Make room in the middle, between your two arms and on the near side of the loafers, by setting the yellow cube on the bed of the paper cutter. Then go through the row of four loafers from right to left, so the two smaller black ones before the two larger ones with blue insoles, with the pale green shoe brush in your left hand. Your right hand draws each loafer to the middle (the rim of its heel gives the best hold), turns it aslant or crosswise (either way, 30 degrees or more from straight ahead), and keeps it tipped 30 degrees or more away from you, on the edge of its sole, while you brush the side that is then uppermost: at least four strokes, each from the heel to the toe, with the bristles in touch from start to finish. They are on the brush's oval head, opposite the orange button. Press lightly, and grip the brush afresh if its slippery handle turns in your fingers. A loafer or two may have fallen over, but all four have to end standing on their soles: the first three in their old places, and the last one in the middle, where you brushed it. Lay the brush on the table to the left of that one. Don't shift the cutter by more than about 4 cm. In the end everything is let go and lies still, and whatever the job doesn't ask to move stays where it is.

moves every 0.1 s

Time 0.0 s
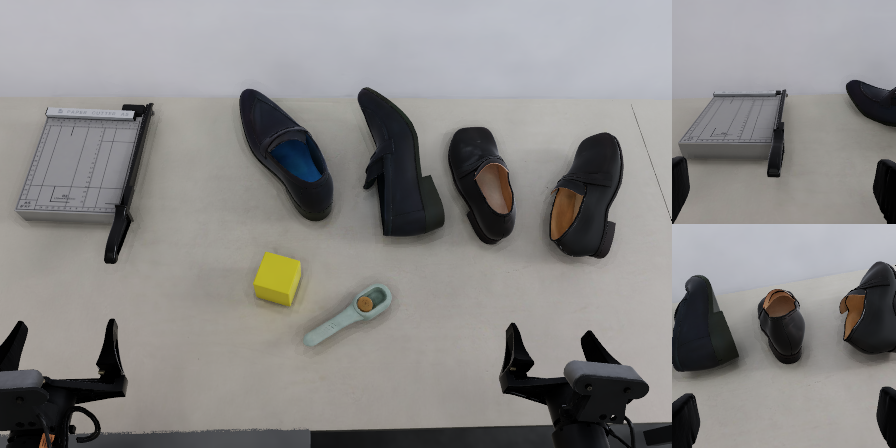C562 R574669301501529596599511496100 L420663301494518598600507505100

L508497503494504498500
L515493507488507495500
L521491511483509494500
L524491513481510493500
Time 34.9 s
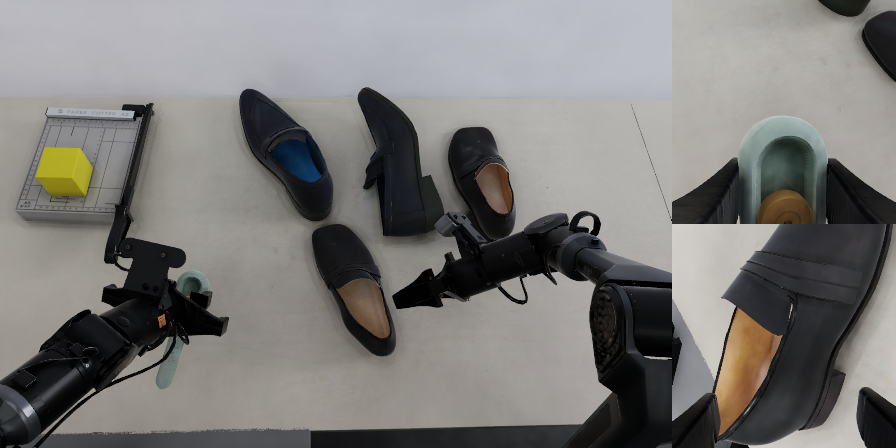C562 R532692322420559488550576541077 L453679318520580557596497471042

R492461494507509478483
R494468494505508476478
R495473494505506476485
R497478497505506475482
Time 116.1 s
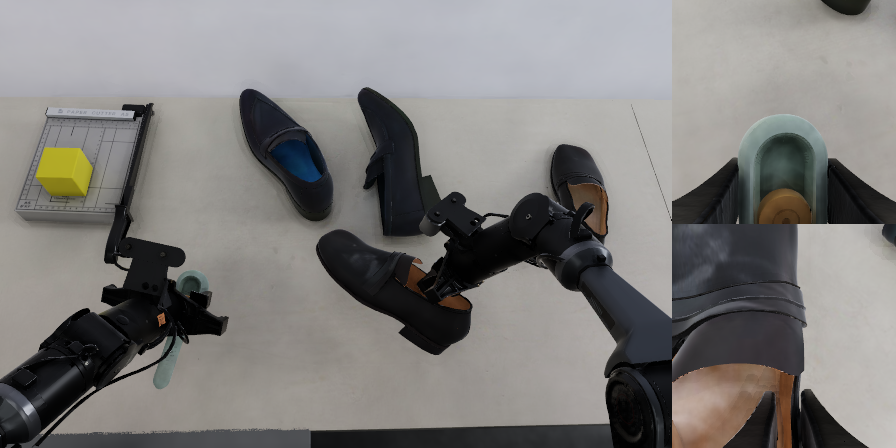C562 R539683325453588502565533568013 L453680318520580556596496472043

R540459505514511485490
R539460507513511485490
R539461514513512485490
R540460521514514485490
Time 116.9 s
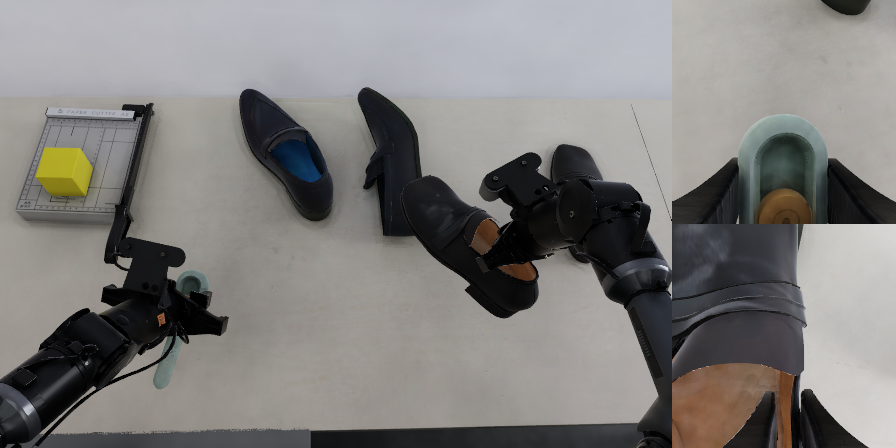C562 R563667334488595527586497551013 L453680318520580556596496472043

R522484539506513494490
R523485542506514494490
R522489544505514495490
R520493546505514496490
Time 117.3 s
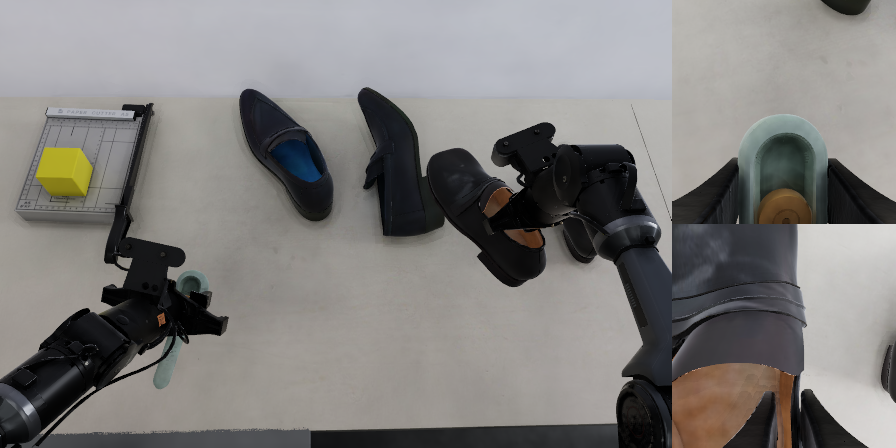C562 R570667346499596529592490537013 L453680318520580556596496472043

R519496546504514496490
R516501545504513497490
R515505543504513497490
R514508542503512497490
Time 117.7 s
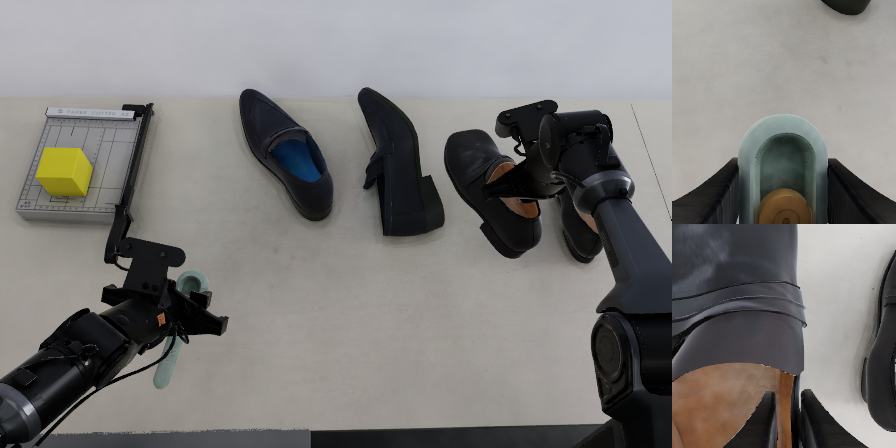C562 R576672359508596527596486523013 L453680318520580556596496472043

R512513539505510497490
R510517536506508497490
R509520535507507498490
R505510531508504499490
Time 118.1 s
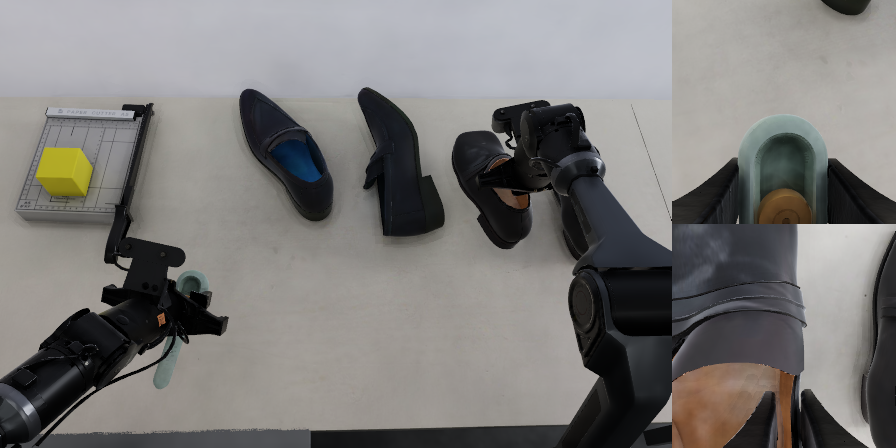C562 R579683367514596523597483514013 L453680318520580556596496472043

R504509529510502499490
R504510528511501499490
R504515528512501499490
R503518524510501500490
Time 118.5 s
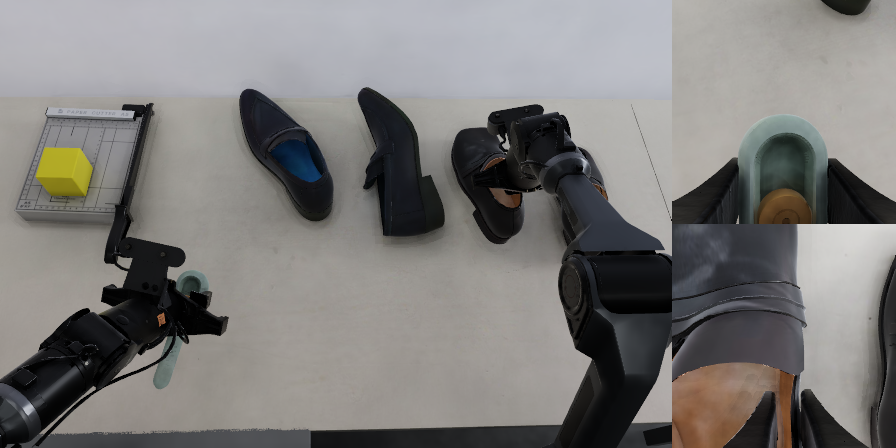C562 R580691373515595528598481511013 L453680318520580556596496472043

R502512519509500500490
R502508515508500500490
R502504513507500500490
R502503512506500500490
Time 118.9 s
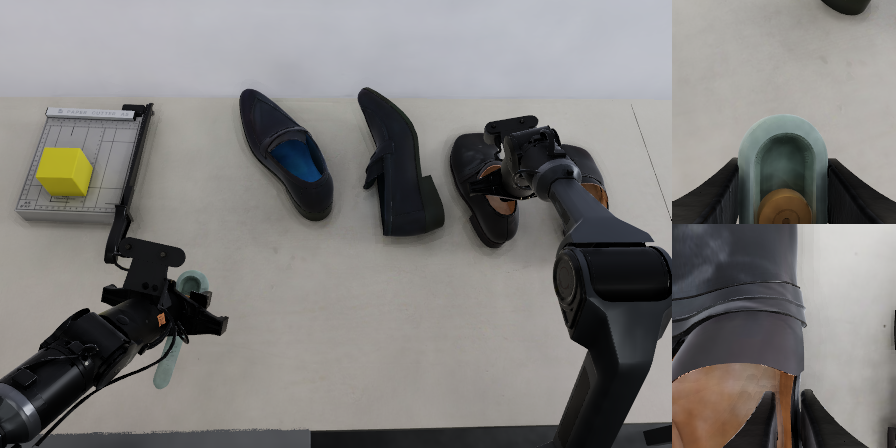C562 R581698374516594530598481510013 L453680318520580556596496472043

R501500511506500500490
R499501509505499500490
R498502508504499500490
R497502508504498500490
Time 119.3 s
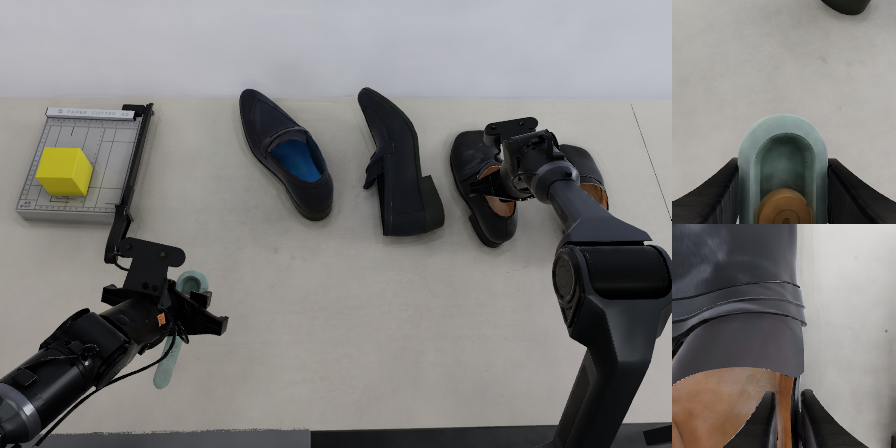C562 R581700375516594531598480509013 L453680318520580556596496472043

R497503507504498500490
R497503507503498500490
R496500507503499500490
R496497507504499501490
R496497507504499501514
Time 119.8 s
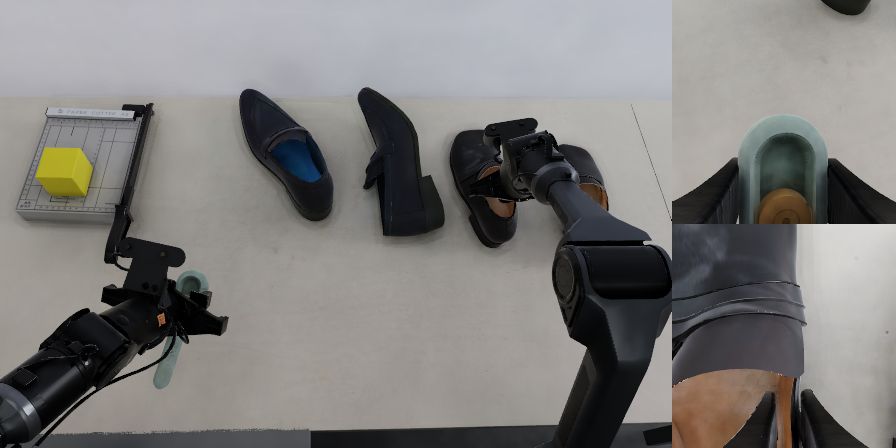C562 R581700375516593532598480509014 L453680318520580556596496472043

R496498507503498500512
R496498507503498500508
R497498505
R497498505
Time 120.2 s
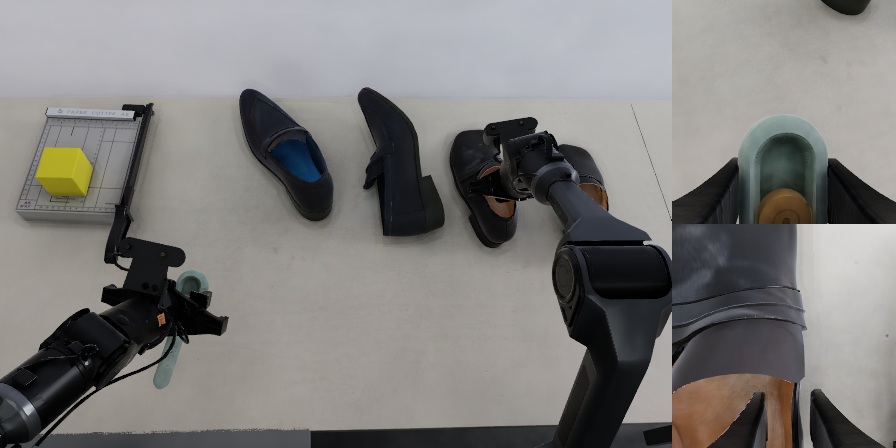C562 R581700376516593533598480509024 L453680318520580556596496472043

R497498505
R497498504
R497499503
R498499502
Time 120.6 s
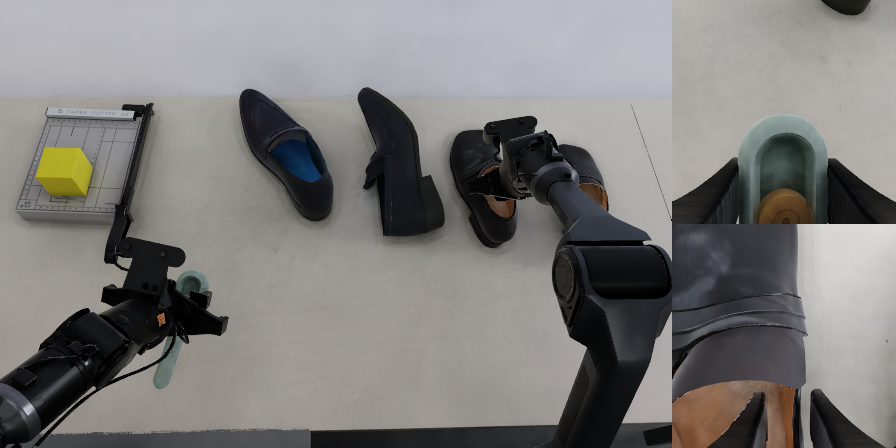C562 R581700376515593534598480509024 L453680318520580556596496472043

hold
hold
hold
hold
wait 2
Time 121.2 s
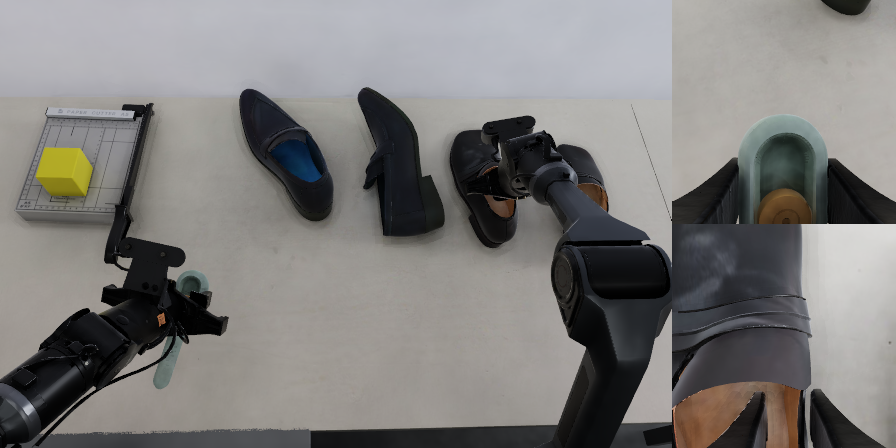C562 R580699377515593535598480509024 L453680318520580556596496472043

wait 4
R499494498
R499488497
R497480494
R496471491
R492463490
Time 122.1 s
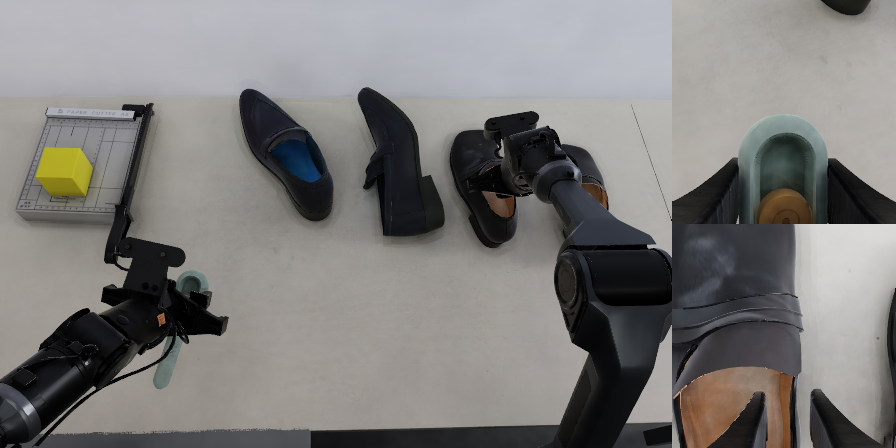C562 R580694375516592534597479510024 L453680318520580556596496472043

R489461489
R476467492500498503515
R465474495499496504515
R468483497499495503507
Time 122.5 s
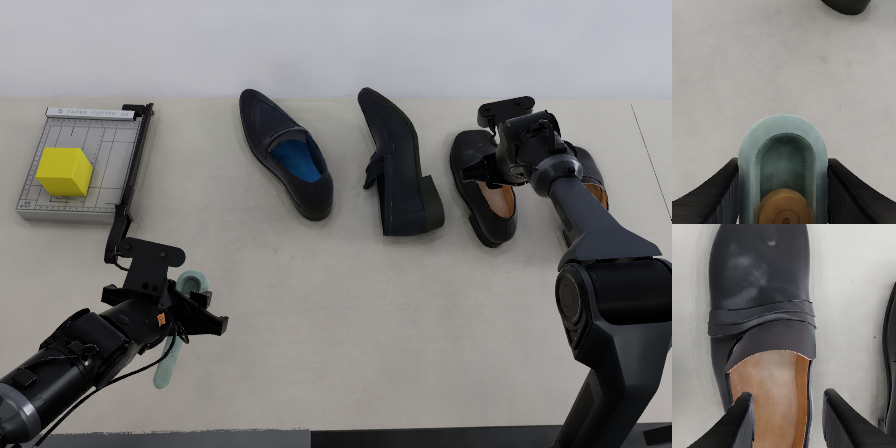C562 R573685374514593535597481513038 L453680318520580556596496472043

R465486498499495503516
R462486499499494503516
R464486500499495503508
R462487500498495503516
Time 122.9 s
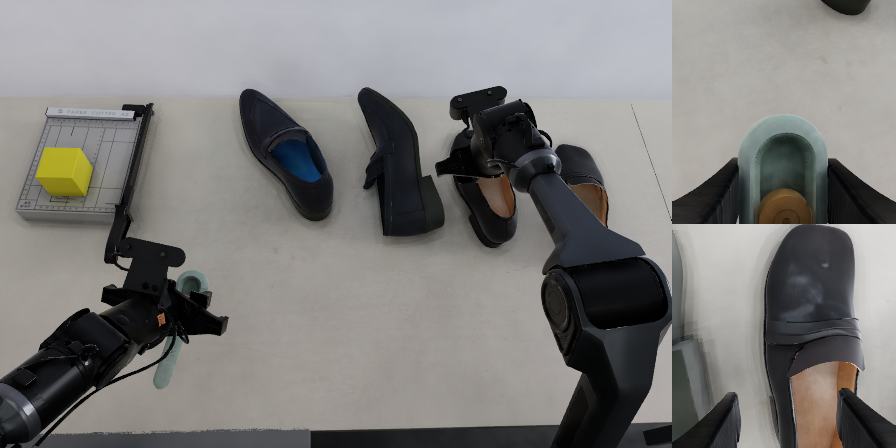C562 R562681375510593536597482519058 L453680318520580556596496472043

R459489499497494504515
R463492498497495503507
R462494498497495503516
R460493499497494503516
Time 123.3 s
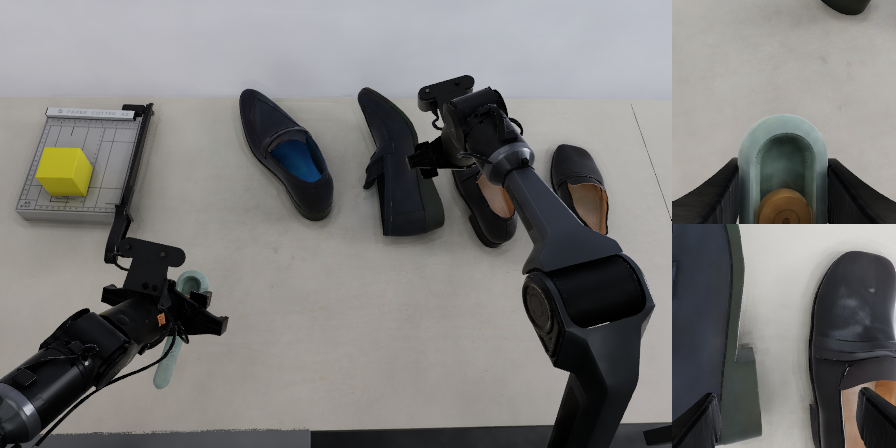C562 R549677376505593536595484526080 L453680318520580556596496472043

R464494499496495503508
R465495498496495503516
R469496498496495503515
R472498497497495503507
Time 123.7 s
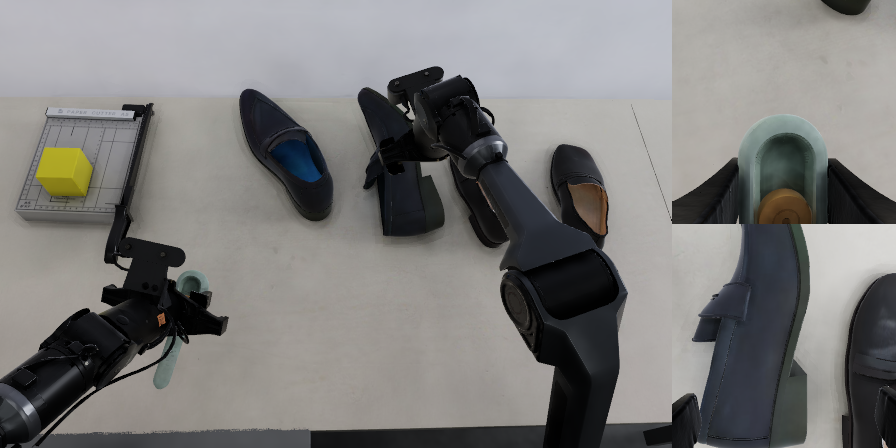C562 R538675377501594535594487532098 L453680318520580556596496472043

R478499497497496502500
R486505498496498501500
R491510498495499500500
R494512498495500500500
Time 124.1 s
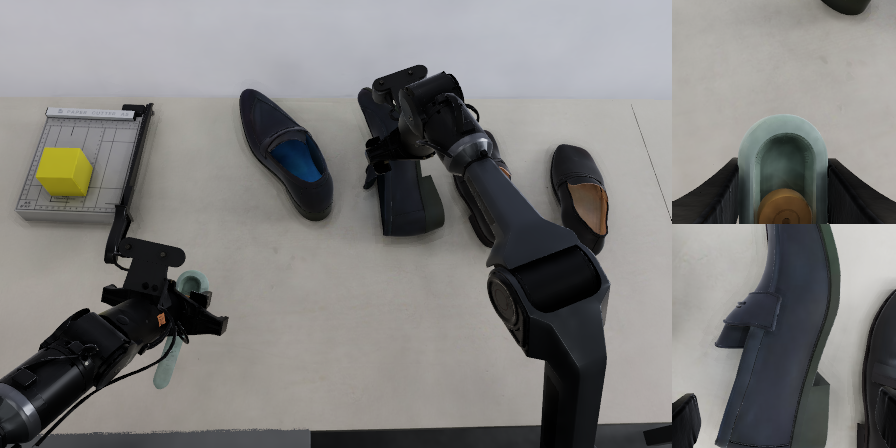C562 R533676378500594533593488535099 L453680318520580556596496472043

R495512498495500500500
R496508497496500500500
R497507497497501501500
R498507497497501501500
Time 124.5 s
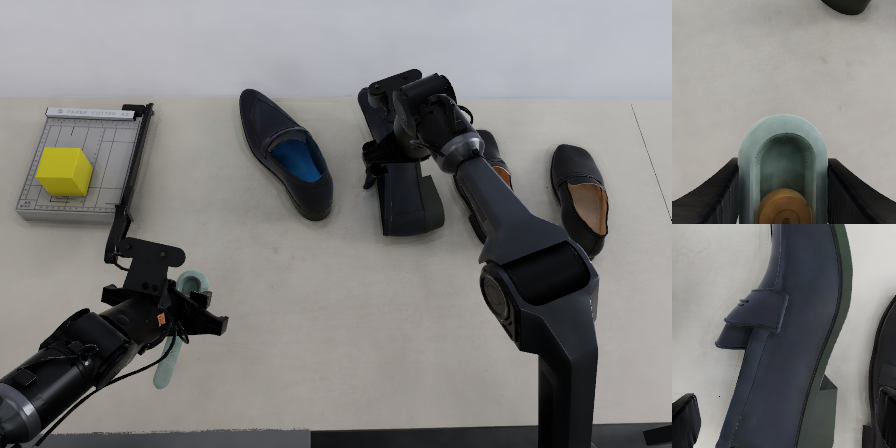C562 R532679378501595531593488535099 L453680318520580556596496472043

R498508498497501501500
R499508498497500501500
R499505497
R499502497
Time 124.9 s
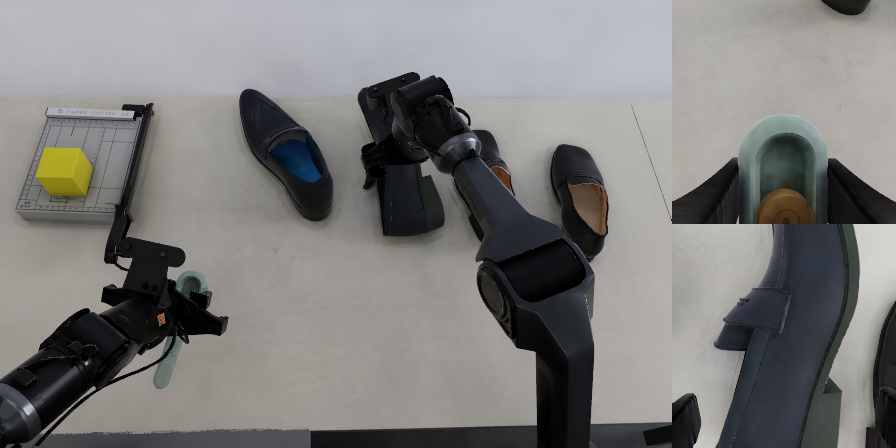C562 R532681378501596530593488535099 L453680318520580556596496472043

R499501497
R499501497
R499501497
R500501497
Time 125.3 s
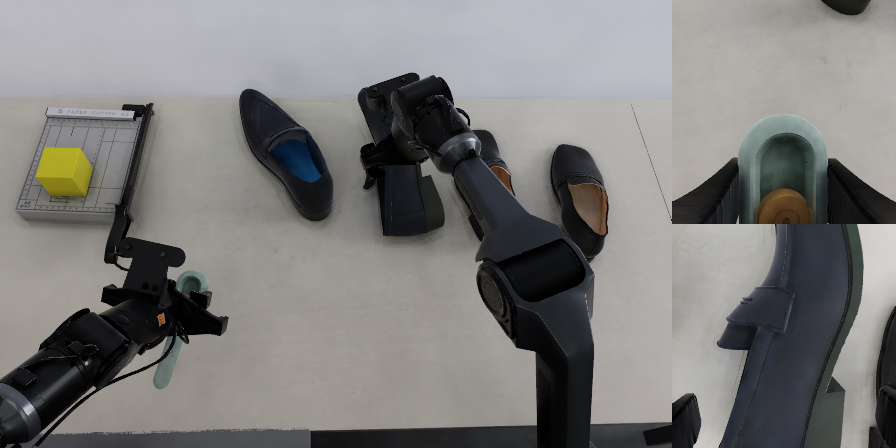C562 R532681378500596529593489535099 L453680318520580556596496472043

R501501498
hold
hold
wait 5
R504508506499499502500
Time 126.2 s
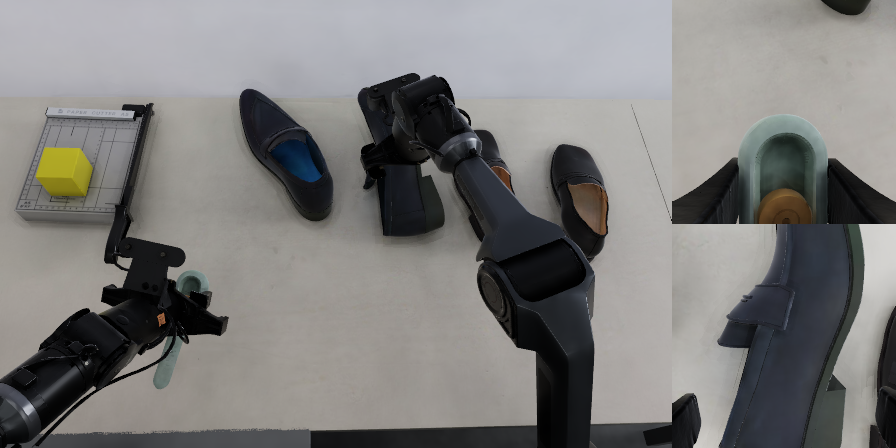C562 R532681378500596528593490536099 L453680318520580556596496472043

R509515512499498504500
R508520510497499503500
R504520506496500500500
R499520505497500499500
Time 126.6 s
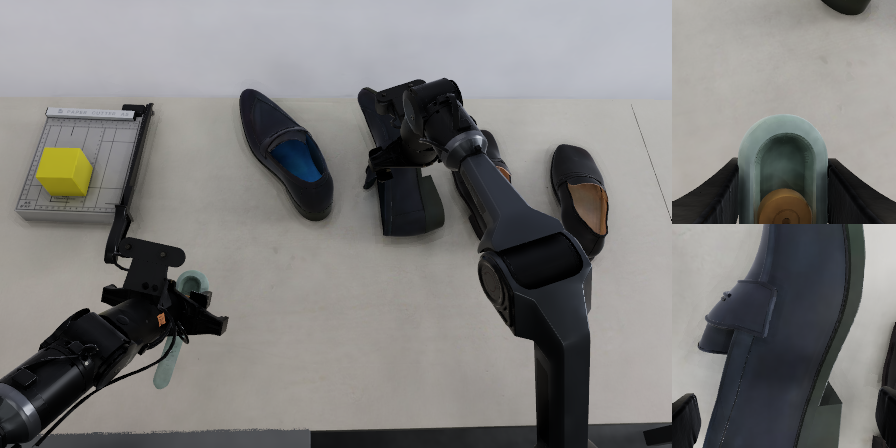C562 R535688380498597523593494536099 L453680318520580556596496472043

R497521504496500498500
R497522506
R497523507500500499500
R497520506
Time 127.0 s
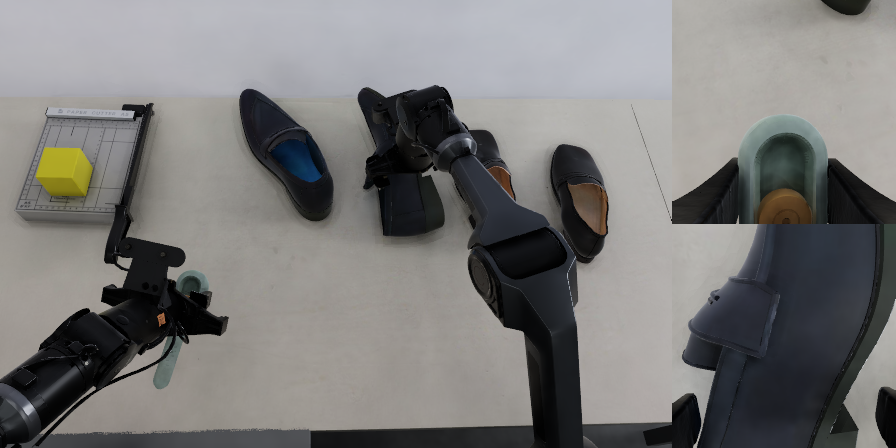C562 R535695380499598519593494536099 L453680318520580556596496472043

R497517506
R497514504501499500500
R497511503
R496506501
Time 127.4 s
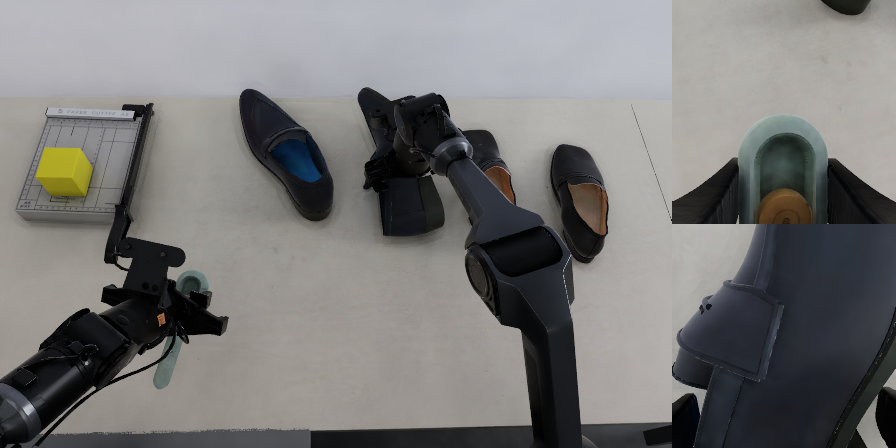C562 R535699381499598519593494537099 L453680318520580556596496472043

R493502499500499500500
R493500499500499500460
R494500499500499500460
R497500500500500500460
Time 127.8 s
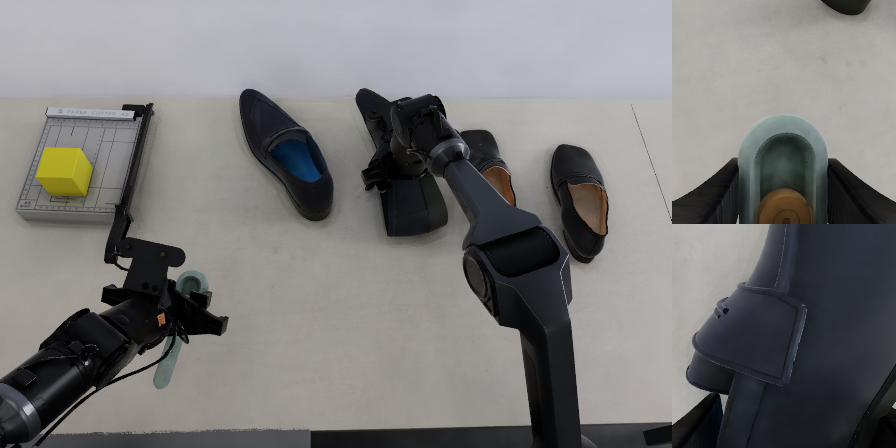C562 R533699381499598519593494537072 L453680318520580556596496472043

R499500501500500500460
R499500501500500500460
R499500501500500500460
R499497501
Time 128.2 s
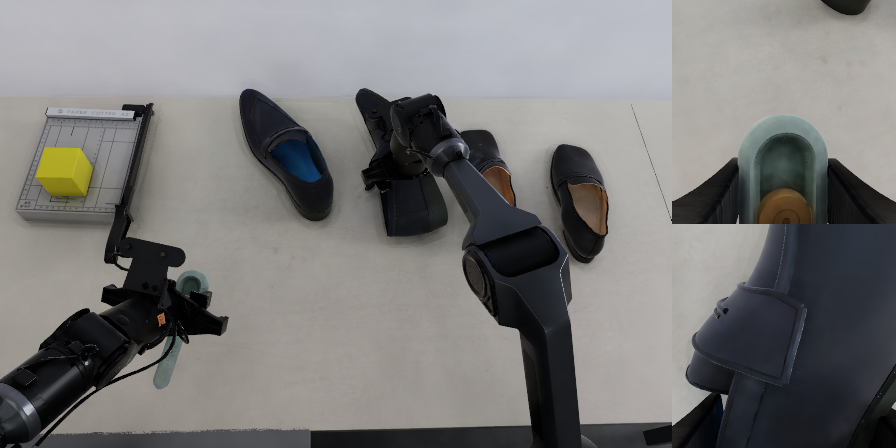C562 R533699381499598519593494537072 L453680318520580556596496472043

R499494501
R499488501
R499482500
R499475501503500501490
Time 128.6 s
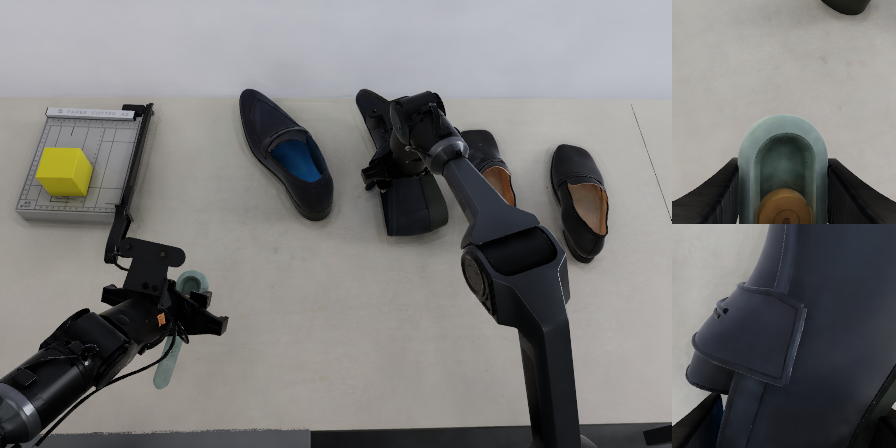C562 R533699380499598517593494537072 L453680318520580556596496472043

R499469502506500502490
R498471504507499502490
R498473506507499502490
R497476508507499502490
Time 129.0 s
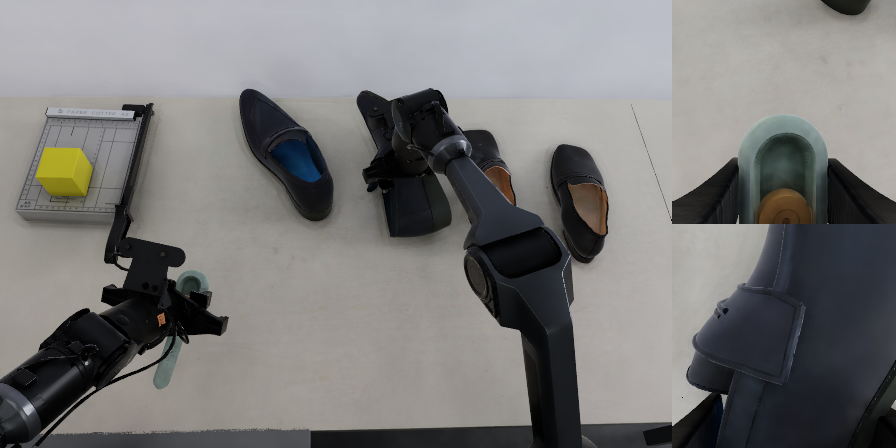C562 R534697379499599516593494537071 L453680318520580556596496472043

R497478507506500502490
R497479507506500502490
R497479508506500502490
R498481507506500502490
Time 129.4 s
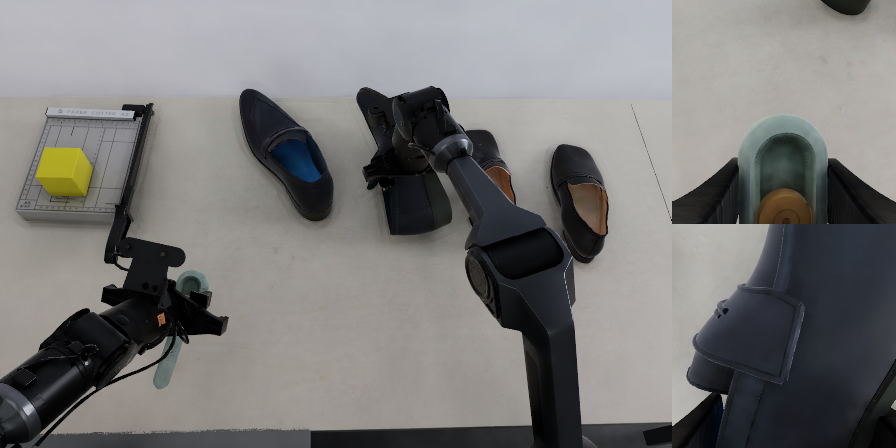C562 R533694379499598518593494537071 L453680318520580556596496472043

R498485506505500501490
R499492505503500501490
R499498503
R500500502
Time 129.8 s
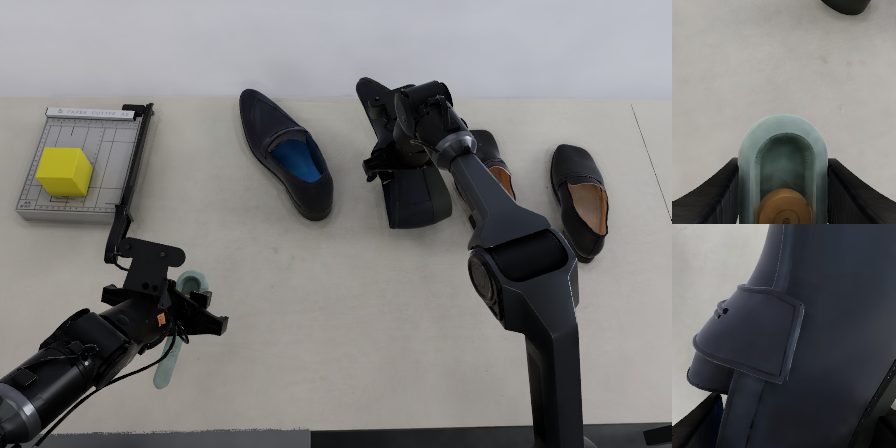C562 R533691380498598521593494537071 L453680318520580556596496472043

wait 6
R499498485497500503490
R498494470494501506490
R497492461492501508490
R496490457492500510490
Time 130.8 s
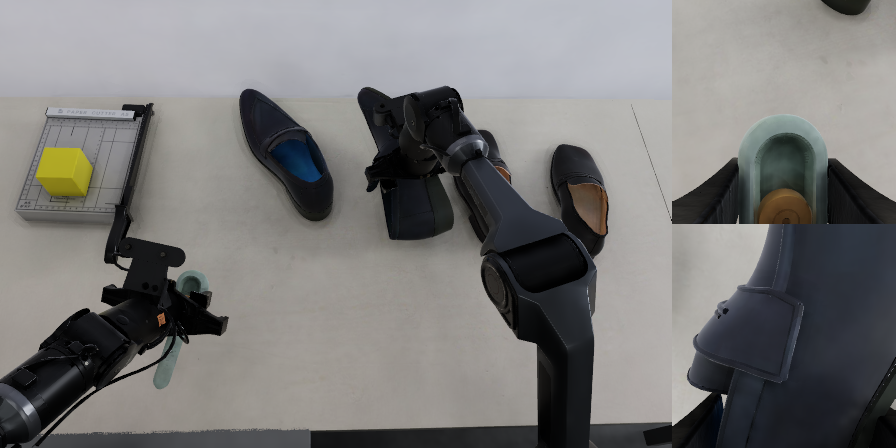C562 R533689372492598516593502536071 L453680318520580556596496472043

R496490456492500511490
R496492457492500511490
R497494455492499513490
R497496454492498514490
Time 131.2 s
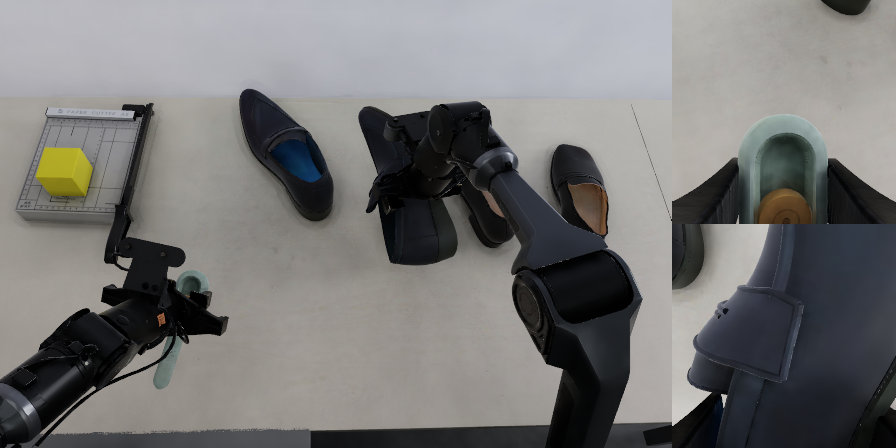C562 R533685359479598508592517534071 L453680318520580556596496472043

R497498457493498513490
R497500457493497514490
R497502455493496516490
R497503461493497514490
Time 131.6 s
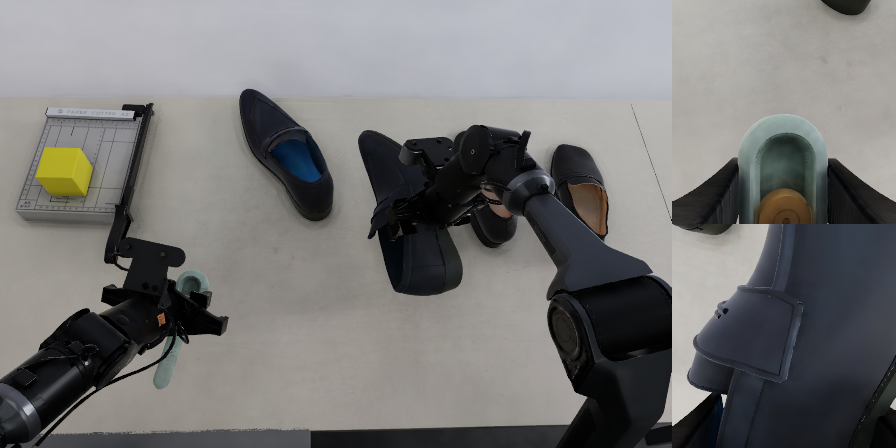C562 R533684346465594501588533534071 L453680318520580556596496472043

R496506460493497516490
R496508457493496518490
R496507466494497514490
R494509465494496516490
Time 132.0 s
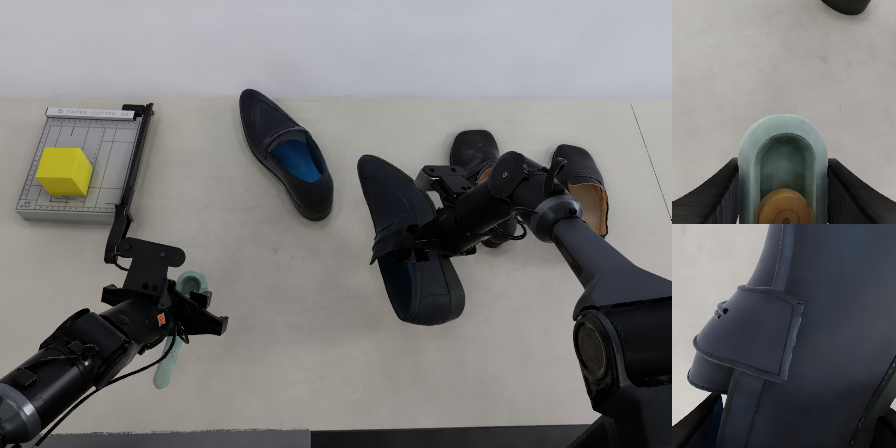C562 R534685335451587495581548533071 L453680318520580556596496472043

R493511462493496519490
R493514456492496522490
R491515454492496524490
R492516465493497518490
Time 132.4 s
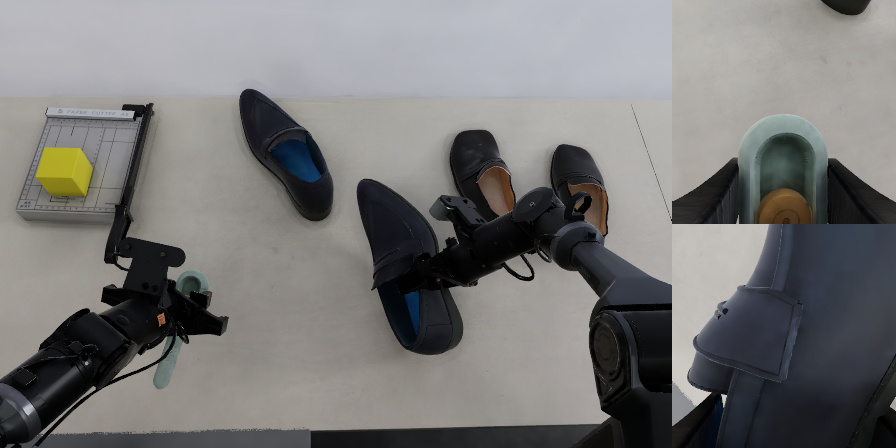C562 R535690325436576491570563532071 L453680318520580556596496472043

R493517477493497512490
R492515485494498507490
R492514487494498505490
R492510486494498505490
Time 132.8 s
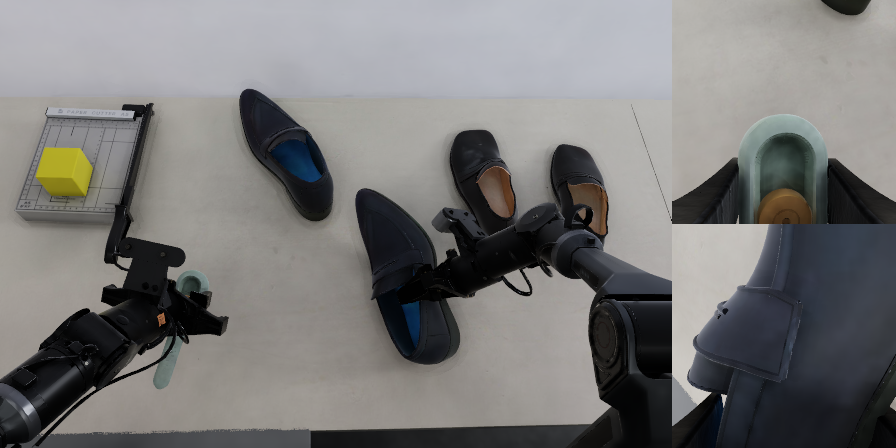C562 R535694324433573491568566532071 L453680318520580556596496472043

R491508486494498505490
R491504486495498505490
R491501486495497505490
R491502486495497505522
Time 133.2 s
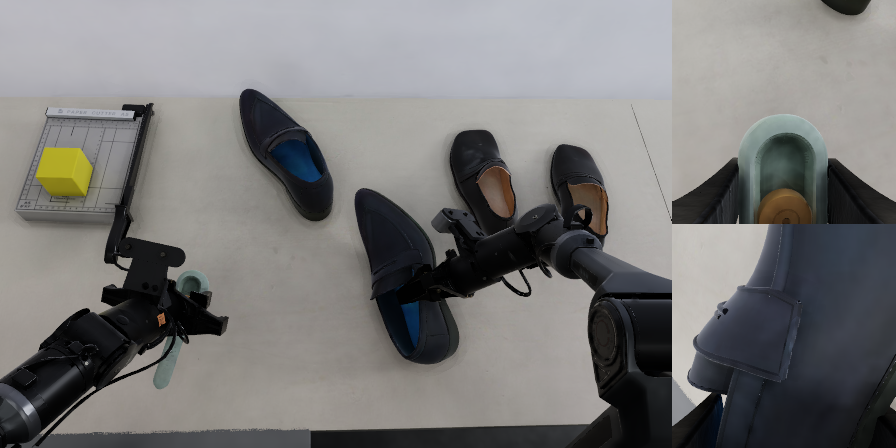C562 R535695324432573491567566532071 L453680318520580556596496472043

R491502486495497505522
R491502486495497505517
R492502485494497504500
R492503485494498504500
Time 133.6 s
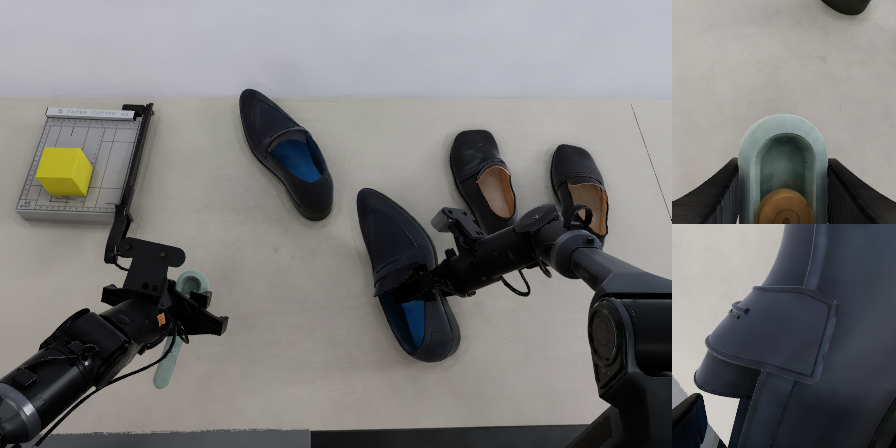C562 R534694324431572491566567533092 L453680318520580556596496472043

R493503486494498503500
R495503487495498502500
R502503490495499502500
R508503492496499501500
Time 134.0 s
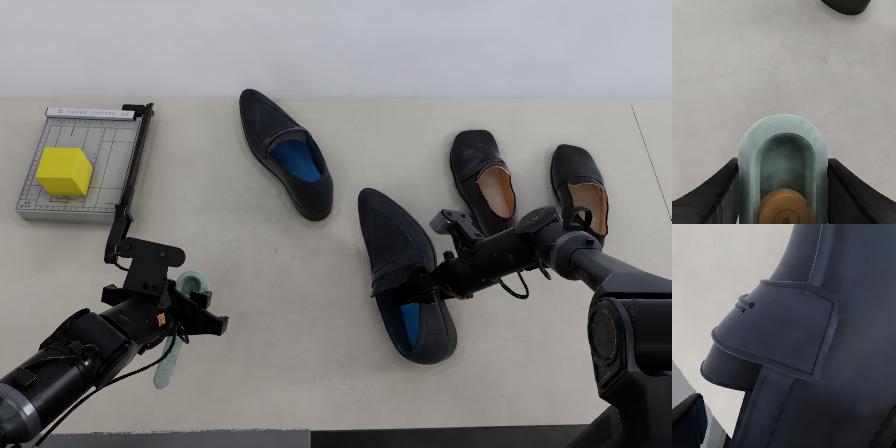C562 R534694323430570489564569533092 L453680318520580556596496472043

R516502495496499500500
R523501498
R530500501
R534499505
